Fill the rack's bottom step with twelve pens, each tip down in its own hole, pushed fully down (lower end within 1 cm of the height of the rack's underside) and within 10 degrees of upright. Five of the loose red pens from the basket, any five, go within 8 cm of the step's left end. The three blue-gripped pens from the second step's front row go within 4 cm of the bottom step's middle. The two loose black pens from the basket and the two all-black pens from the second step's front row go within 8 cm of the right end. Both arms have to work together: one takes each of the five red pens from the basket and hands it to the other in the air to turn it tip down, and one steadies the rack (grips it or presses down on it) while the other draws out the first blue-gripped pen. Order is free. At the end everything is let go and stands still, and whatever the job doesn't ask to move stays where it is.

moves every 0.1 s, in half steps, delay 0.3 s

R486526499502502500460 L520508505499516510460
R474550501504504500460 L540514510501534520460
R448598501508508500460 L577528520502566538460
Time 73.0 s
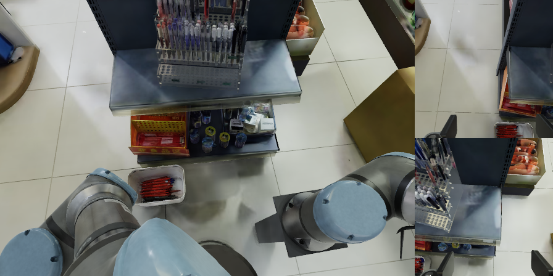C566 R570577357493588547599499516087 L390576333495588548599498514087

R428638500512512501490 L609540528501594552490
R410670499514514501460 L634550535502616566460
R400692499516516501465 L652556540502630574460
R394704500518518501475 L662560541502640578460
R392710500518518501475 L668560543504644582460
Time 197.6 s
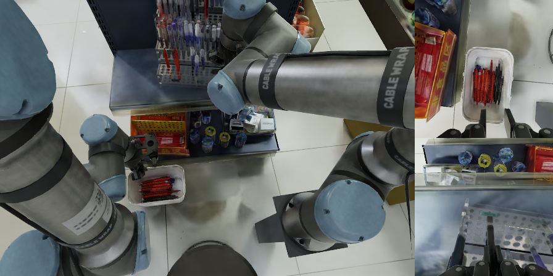C566 R515650378499595532400501492009 L443701310509600504521502402024

hold
hold
R500496500500500500514
R500494500500500500506
R500474496500500500506
R498456492502500500506
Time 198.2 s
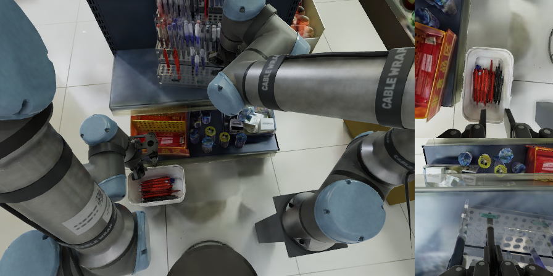C566 R515651377499595532400502492009 L443701310509600504521502402024

R499436486500500502500 L490524499496502500500
R497422480500498504500 L482550499492502502500
R500422464495490514500 L464598496482506503500
R503426448493484524500 L448638495474508503500
R512448427486470543500 L436672495468510504500
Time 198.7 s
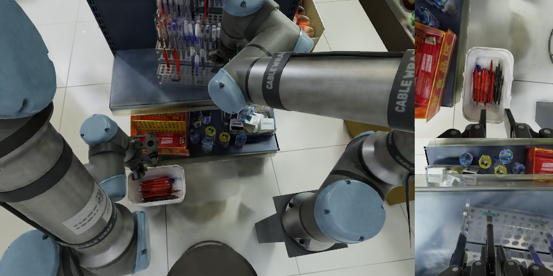C566 R515646376499595532400502492015 L443703311509600503520501402024

R525470409479458559500 L428696492466512504500
R537500404476452567500 L431712488466512504500
R547524404476448571500 L433720484468510504500
R559546407476446575500 L441726479472508503500
R569564410476446577500 L449730475476508503500
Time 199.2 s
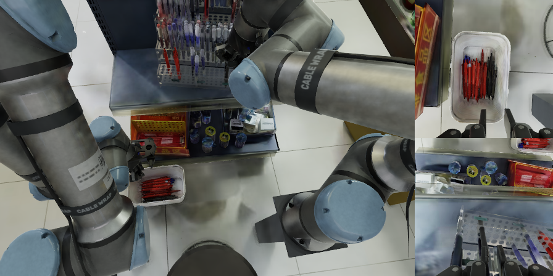C566 R517638366477595523404482479015 L435725311506599489516488402024

R569568416476448575500 L459724472482506501500
R566566423478454571500 L468718470486504501500
R555554439483464557500 L476692471488504501500
R545542452485472547500 L479670473490502501500
R530528470492482532500 L485634477492502502500
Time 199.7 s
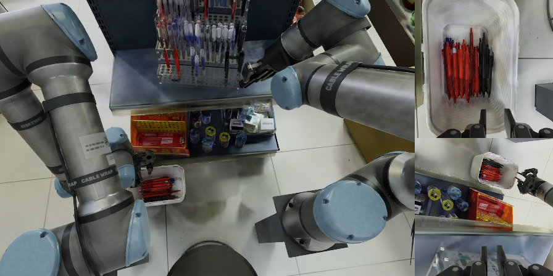C566 R525646354444583501424448462015 L427756308504597476512476404024

R519516481495490520500 L489604481
R511508491497494510500 L493568488
R504504496 L494542492
L496522494
L498510496
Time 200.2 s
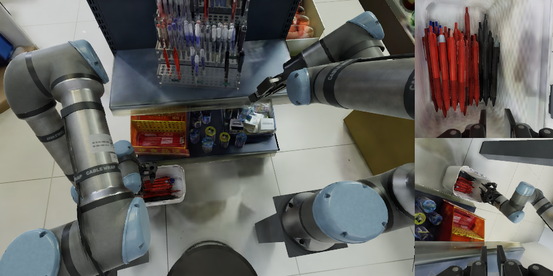C566 R531652347428568486443430456015 L424779305503596472511471405024

L498504498
L500502498
hold
hold
hold
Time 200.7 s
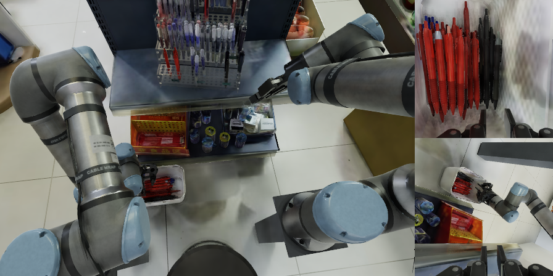C566 R532652346427567485445429456015 L424783304503596471511471405024

hold
L513516491492502500488
L525534483484502499488
L542554472474504497488
L556570463466506496490
L556572463466506496500
L554570463466506496500
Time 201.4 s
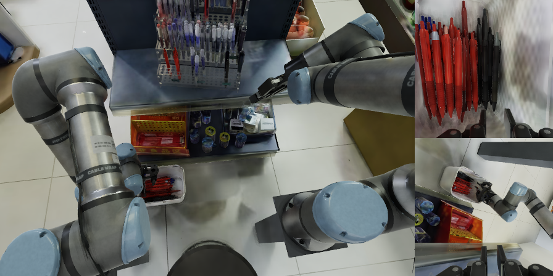C566 R532652347427567485445429456015 L425786303503594467510467406013

L542566470474504499500
L531562478480504499500
L521552487488502499500
L512546493492502500500
L508534496
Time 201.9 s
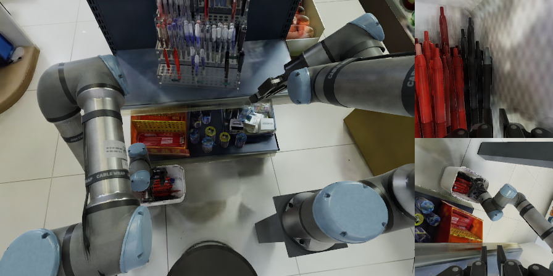C566 R532652347427567485444429456015 L432795298504588453507453412011

L504524498
L504518498
L502512498
L502508498
L502504498
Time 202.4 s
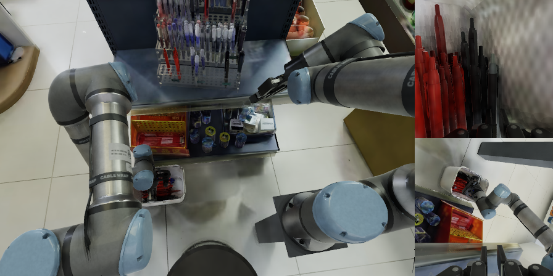C566 R532652347427567485444429456015 L434802297504586450506449414011

hold
hold
L502502498500500500488
L502500498500500500488
L502500498500500500488
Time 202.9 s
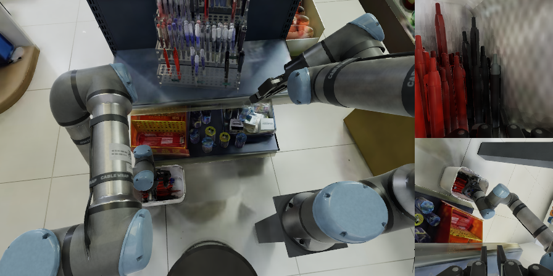C566 R532652347427567485444429456015 L434803297504586450506449414011

hold
L502500500500500500492
L502500500500500500492
R500500500500500500528 L502486504500500500492
R500500500500500500528 L501470510
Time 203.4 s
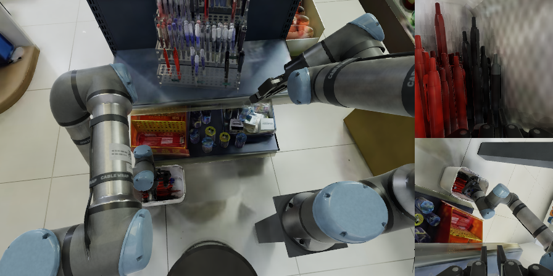C566 R532652347427567485444429456015 L434803297504586450506449414008

R500500500500500500528 L499440520504500500492
R500500500500500500528 L499414528510498501492
R500500500500500500513 L498384546524496501492
L495360560538494504492
L498340568550492505492
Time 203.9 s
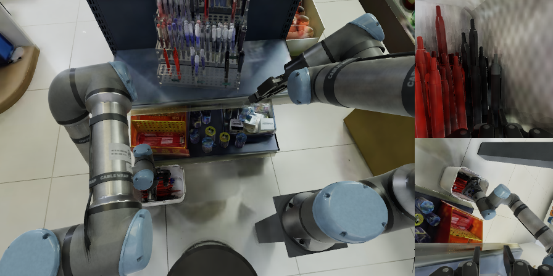C566 R532652347427567485445429456037 L434800298503586450507450414008

L500328570556490503492
L513320561556488501492
L525316551554484497492
L544306536553480491492
L561300527551476485492
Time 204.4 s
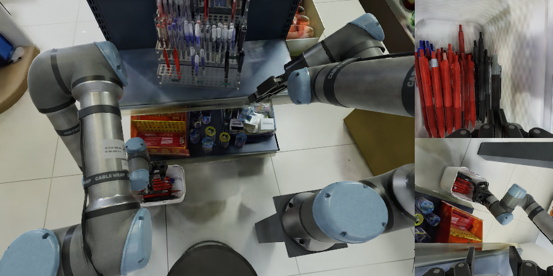C566 R532652347427567485445429456043 L434780306503594467510467406008

L583294522547474478492
L601292523545472474492
L623298529538472470492
L638304533534472468492
L654314540528472463492
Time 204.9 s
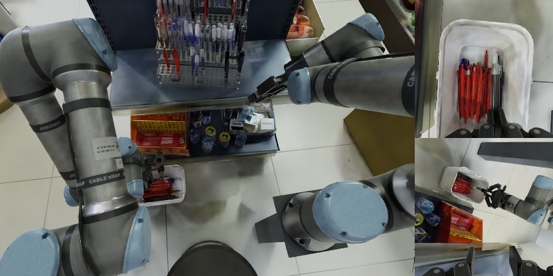C566 R532652347427567485445429456043 L442748312512599497521495402008

L664324545524472461492
L672330547520472459492
L676332547518472459492
L678334548518472457492
L678334548518472457492
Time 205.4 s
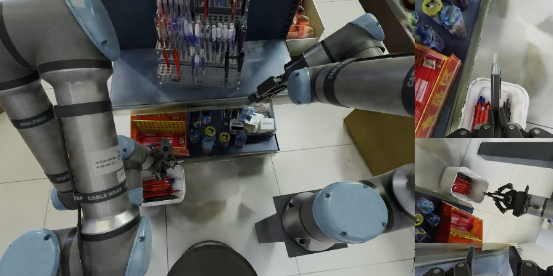C566 R532652347427567485445429456043 L464720319528595516536505407008

L680334550518472457492
L680334550518474457492
L678334550516474459492
L678334550516474459492
L665338553514478465492
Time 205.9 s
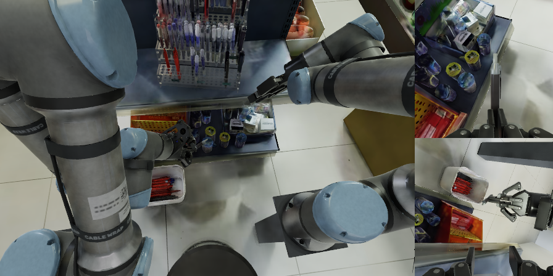C566 R532652347427567485445429456043 L490696327544585531551505414008

L653342556512482471492
L631358557507488480492
L613372558505494486492
L586396549502496492492
L566418540
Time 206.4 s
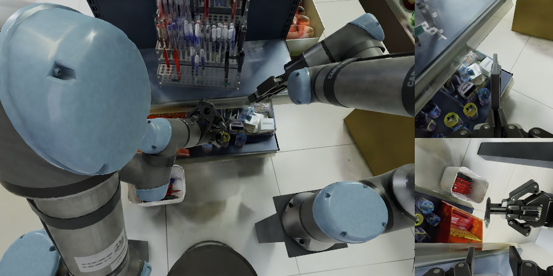C566 R532652347427567485445429456043 L512675335553574542560501420008

L543444526
L527466515
L516480507
L508488502
L506494500
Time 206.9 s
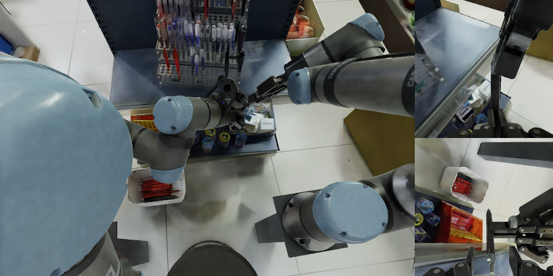C566 R532652347427567485445429456043 L524660342555571544562500422008

L504496500
L502496500
hold
hold
hold
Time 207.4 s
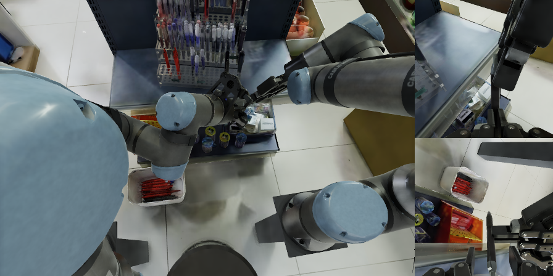C566 R532652347427567485445429456043 L526659343555571544563500422008

hold
hold
R500500500500500500460
R500500498500500500460
R498500498500500500460
hold
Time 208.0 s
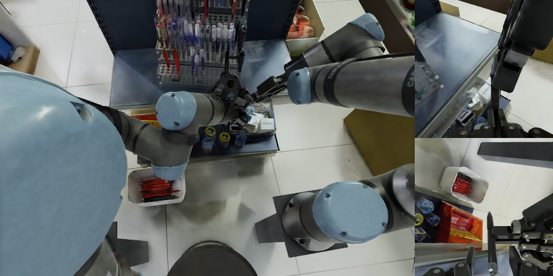C566 R532652347427567485445429456043 L526658343555571544562500422008

R498500498500500500471
R498500500500500500487
R500500500500500500490
R500500500500500500490
R500500500500500502490 L498502498500500500516
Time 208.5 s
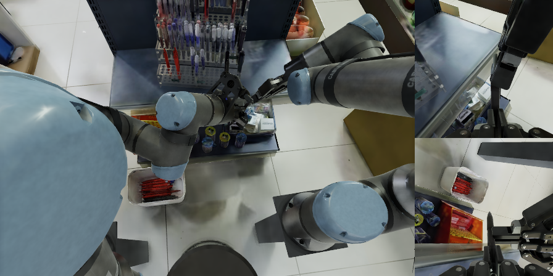C566 R532652346427567485444429456009 L526658342555571544562500422008

L498502498500500500516
L485502487500500500516
L471502476500500500516
R496490508505508490490 L450504463500502502507
R491478516507514480490 L434506454500504504500
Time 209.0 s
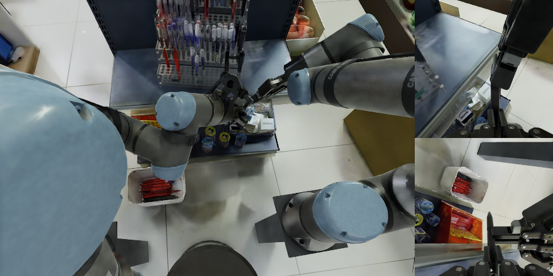C566 R531652346427566485445429456009 L525659342555571544562500422017

R482456529514530461490 L416522451495508510500
R476438541521540445490 L404534451493510516500
R469420550528552433490 L379558447489516525500
R467408558532558426490 L357576442486522533500
R467404560534558428490 L337592437484528539500
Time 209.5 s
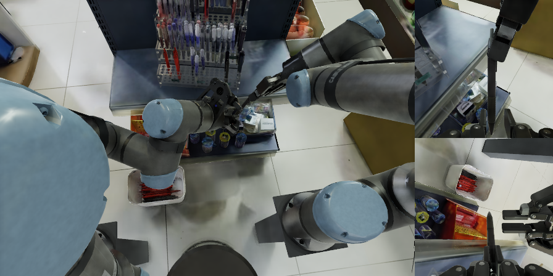C566 R530649348433574492435437458009 L516660336554573542561501421024

R469402560534558430490 L323602432482530543500
R471408559531552436490 L315608430480532545500
R473414559529550439490 L310610428477532547500
R478434571525540449490 L308610428477532547500
R484450581522534459490 L306610426477534547500
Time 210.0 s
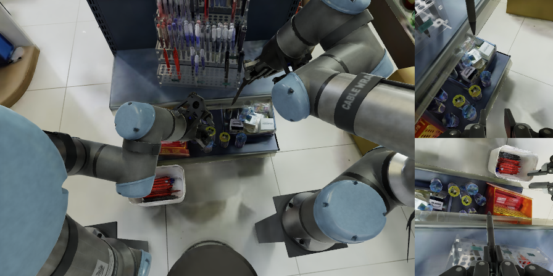C566 R526639355464592517409470472009 L496671329545584532551505414024

R491474590515522473490 L312606428478532545500
R497494594511514483490 L317604430480532545500
R502504584507508490490 L339592437480528539500
R504510574504504494490 L359582444482524535500
R503508552 L388562458487520527500
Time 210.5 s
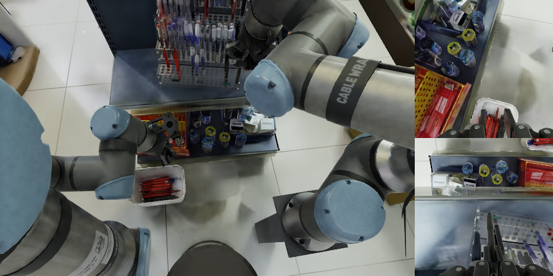C566 R523630366493595532401496489009 L467688319527595516535506407024

R502504534 L414548467489516521500
R501500520 L443532479493510514500
R501498512 L467520486496506508500
R500498506 L482510493
L490506495
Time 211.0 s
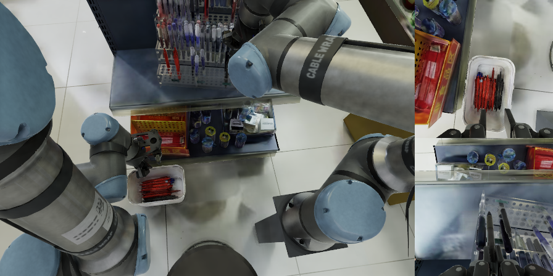C566 R523632376497594534400500491009 L447699311511599506523503403024

L496502498
hold
hold
hold
hold
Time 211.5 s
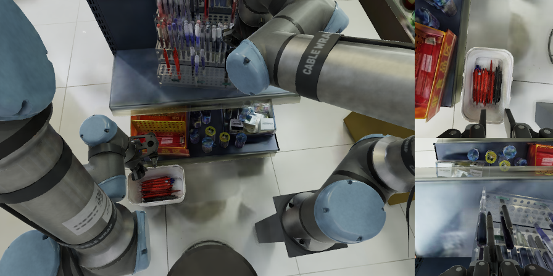C566 R523632377497594534400500492009 L443701310509600504521502402024

hold
hold
hold
hold
hold
hold
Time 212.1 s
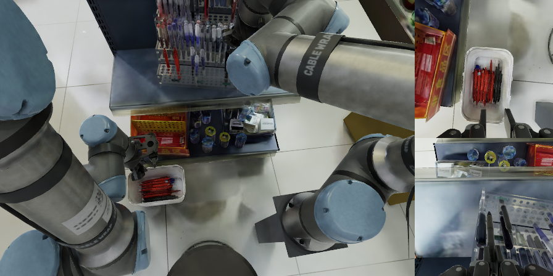C566 R523631377497594534400500492009 L443701310509600504521502402024

R502510502498500500490
R502522502496500502490
R502538504
R502550504
R502558502
R502562502
R502564500
R500566500
R500560500
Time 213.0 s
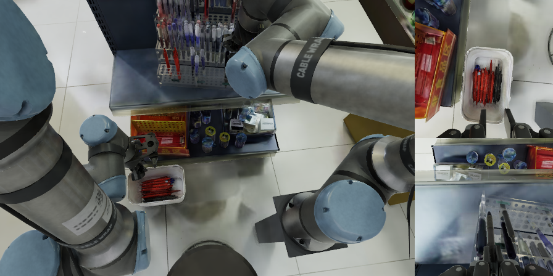C566 R523637377496594533400499492009 L443701310509600504521502402024

R500554500
R500546500
R500540502
R500530502
R500520502
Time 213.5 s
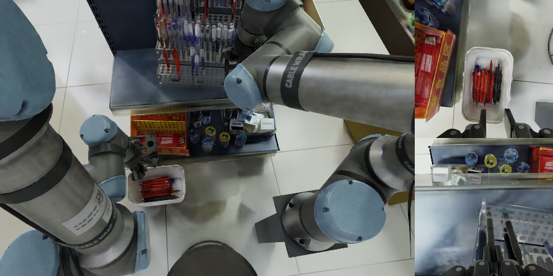C566 R524646377496594533400499492009 L444701310509600504521502402024

R500512500
R500506500
hold
hold
hold
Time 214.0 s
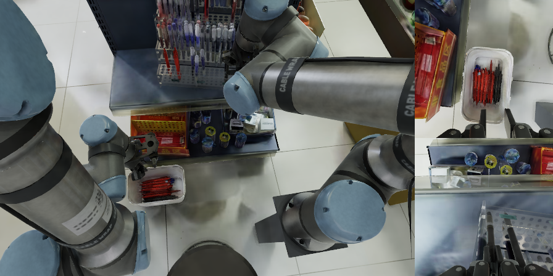C566 R524650377496594533400499492009 L444701310509600504521502402024

hold
hold
R500496500498500500514 L474500493
R500496500498500500506 L449500487500502502500
R500478496498500500506 L409498475
R498460492500500500506 L378496467500502504500
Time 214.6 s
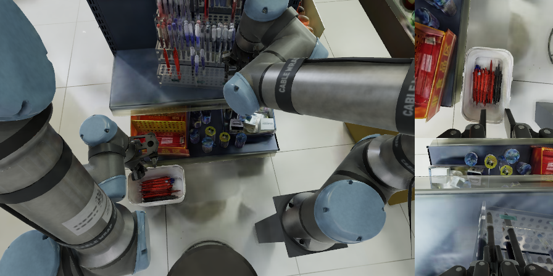C566 R524651377496594533400499492009 L443701310509600504521502402024

R499440486 L356496460498502504500
R497426482 L342494458498502506500
R492428470500494498500 L336494455498504506500
R486434459500488496500 L334496451498504506500
R475454439498478494500 L332496451498504504500
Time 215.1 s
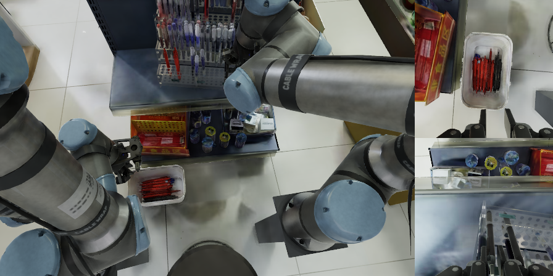C566 R524647376497595532400499491015 L430701307508600504520502402024

R464470422498468492500 L332496451498504504500
R449492409497458490500 L332496451
R437512399497452488500 L332496451498502504500
R425534402497448488500 L330494451498502506500
R417552407497448488500 L328494451498502506500
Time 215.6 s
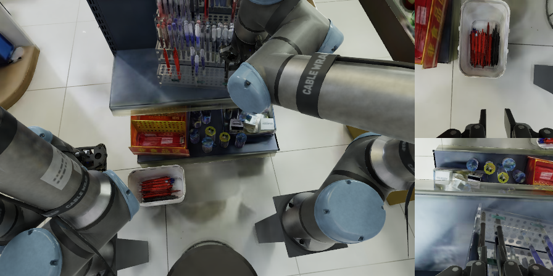C566 R521638369496595531401501484015 L405700300505600503518502402024

R397578408497444488500 L328494451498504506500
R381598408497440486500 L328494451498504506500
R365616401495434484500 L342496454
R355628396495430484500 L354496456
R347636394495428482500 L382498464498502502500
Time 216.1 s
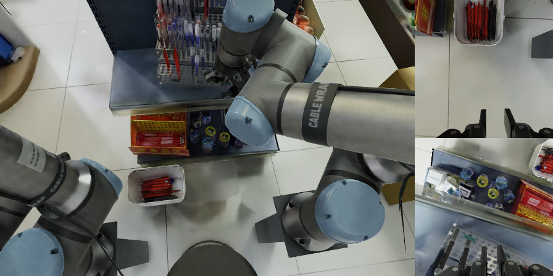C566 R507645353494596527411507455015 L376699293502600502516501401024

R346640392495426482500 L405498471
R344642392495426482500 L437498481
R344644390493426482500 L463500488
R343648396493428484500 L480500493
R345652400493430484500 L490500495
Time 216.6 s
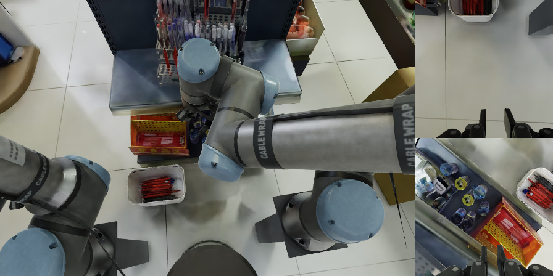C566 R485665338494597522434513426015 L358699288501600501515501401024

R351662408495434486500 L496500498
R354670414495436486500
R362680425497442488500
R365688435497446488500
R375696445497452490500
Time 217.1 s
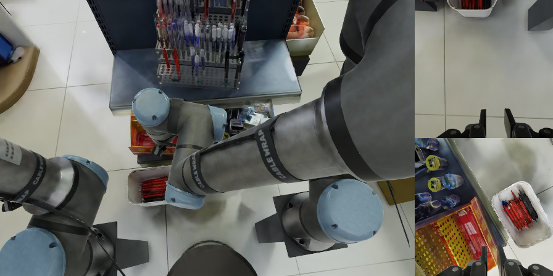C566 R464685325495598517463514408015 L355699287500600500515500401024

R380702454497456490500
R388708462497460490500
R394712466496462492500
R403718473496468492500
R411722477498472494500
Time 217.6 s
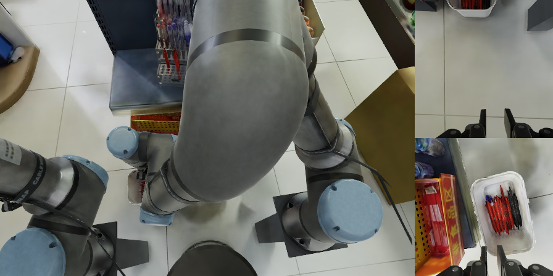C566 R444712315497599514490514401015 L355699287501600500515500401024

R427720482498480496500
R439716485498486498500
R452694489500490498500
R464674492
R474638495
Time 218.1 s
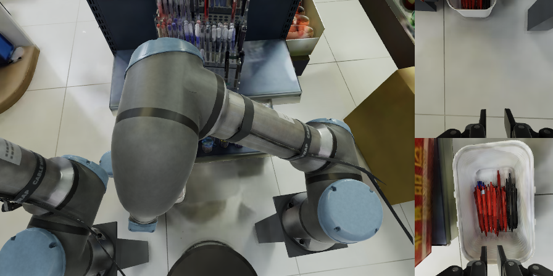C566 R429745312499599513506513401015 L355699287501600500515500401024

R482608497
R490572497
R494544500
R498524500
R498512500
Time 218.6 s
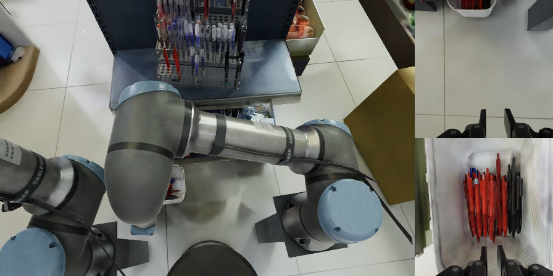C566 R424769311499599512510512401015 L355699287501600500515500401024

R500506500
hold
hold
hold
hold
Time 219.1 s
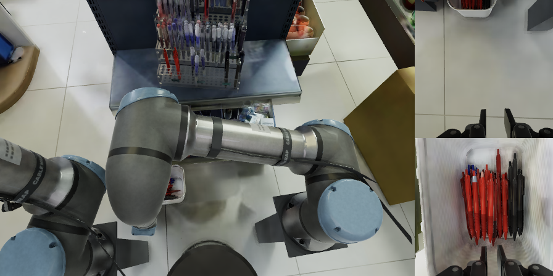C566 R423773311499599512510512401015 L355699287501600500515500401024

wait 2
R509520513508502500538
R519542527516502501538
R530570544528502503538
R537590558538502504538
R539596560540502504523
R539596560540502504507
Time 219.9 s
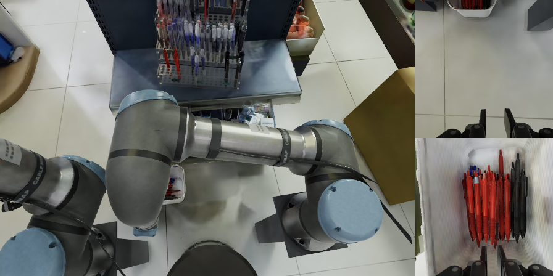C566 R424776312499599517510517402030 L355699287501600500515500401024

R531588550532502504500
R524582537524502503500
R515568525516502503500
R507556514510500501500
R504544506
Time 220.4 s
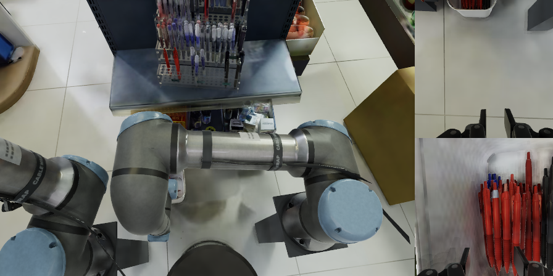C566 R429789320497594534509534406053 L355699287501600500515500401024

R502534502
R500526498
R500520498
R500514498
R500508498
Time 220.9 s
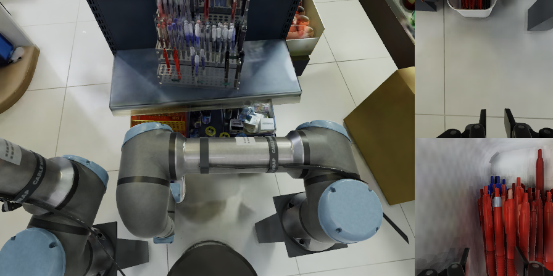C566 R431797322497592539508539408053 L355699287501600500515500401024

R500504500
hold
hold
hold
R500502498
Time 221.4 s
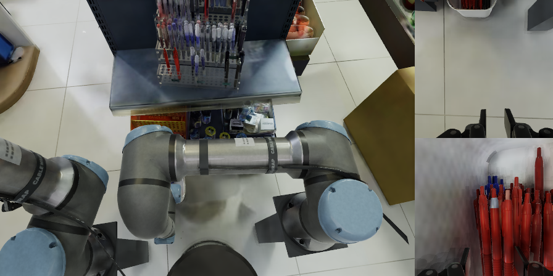C566 R431799322497592539509539408053 L355699287501600500515500401024

R500502496
R500502494
R500502494
R500504492498502500500
R501504490
R503506486490502499500
R503506484484500499500
R503508480476500499500
R501506478468500498500
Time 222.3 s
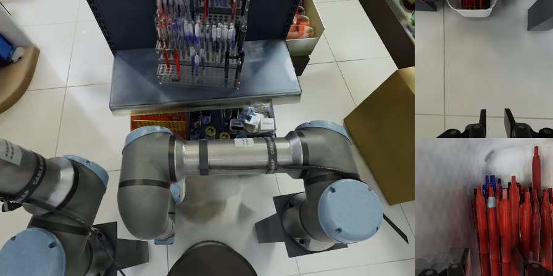C566 R431800321497592539508539408053 L355699287501600500515500401024

R499502478470500498500
R499500480472500499500
R499482476466500498500
R498464470458500498500
R500460454434500494500
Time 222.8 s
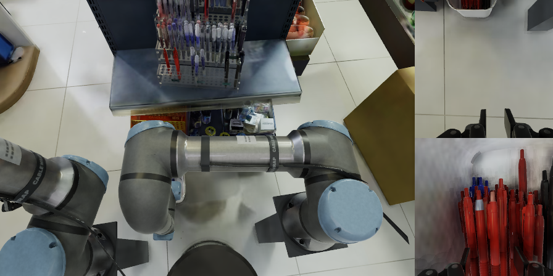C566 R432801318498596528508528404053 L355699287501600500515500401024

R503460442414500493500
R501470450428500494500
R498476464446500497500
R495482480468500500500
R495488490484500501500
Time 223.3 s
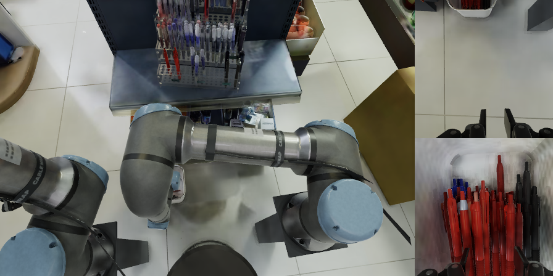C566 R432798313501600501508501400053 L355699287501600500515500401024

R496492496492500502500
R496494500
R496494500
R496496502
hold
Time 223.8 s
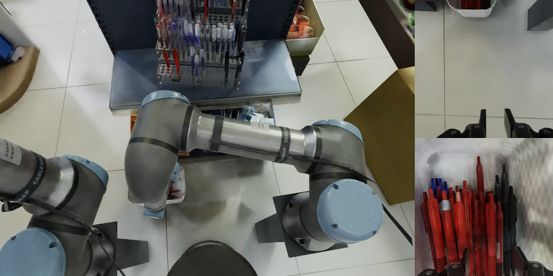C566 R432796309502598482508482402053 L355699287501600500515500401024

hold
hold
hold
hold
hold
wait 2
